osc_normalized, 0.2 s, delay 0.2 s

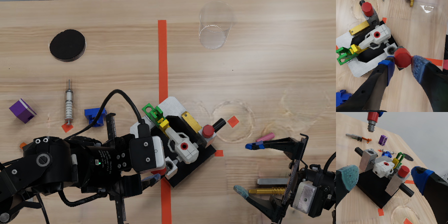R 235 -138 150, 31 95 2, 87 -30 41, 69. L 233 14 187, 8 -66 -75, -99 -12 0, 21. Camera 129 -4 816, 30 -1 -95, -4 -100 0

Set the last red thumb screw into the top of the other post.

[0.000, 0.000, 0.002, 0.002, -0.002, 0.004, -0.47, 0.032, -0.025, -0.043, 0.203, 0.026, 0.003, 1.00]
